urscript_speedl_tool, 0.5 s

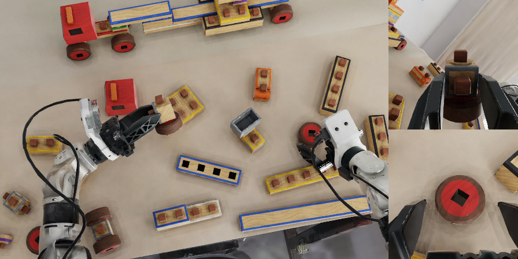R 247 906 284, -36 72 59, 86 1 51, 75. L -73 789 293, 83 -24 50, 24 -65 -72, 31. Camera 929, 0 95 32, 100 0 0

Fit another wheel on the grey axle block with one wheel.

speedl(in_tool([-0.001, -0.002, 0.006, 0.01, 0.01, 0.00]), a=5) # right
rq_move(191) # right
speedl(in_tool([0.000, 0.000, 0.000, 0.00, 0.00, 0.00]), a=5) # left
rq_move(255) # left
